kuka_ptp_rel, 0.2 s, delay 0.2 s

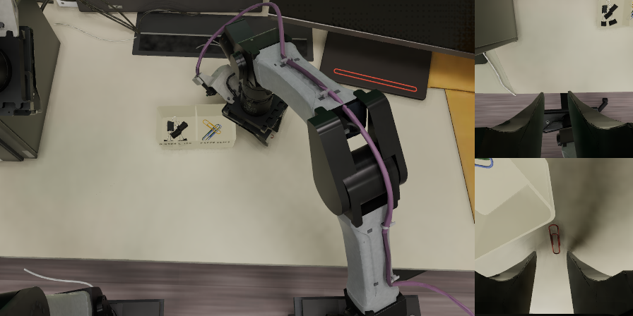R joints 25 128 99 -62 -1 -31, 360 -77 17, -2 0 -100, 83 -56 -2, 35. L joints 10 85 111 -87 5 10, 275 270 311, 48 -1 -88, -2 -100 -1, 27. Camera 2 11 818, 35 -3 -93, -2 -100 3

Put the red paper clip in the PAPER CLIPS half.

R: PTP_REL {A1 0.06, A2 -0.13, A3 0.49, A4 -0.90, A5 0.11, A6 -0.03}
R: GRIP(35.9)
L: GRIP(26.1)
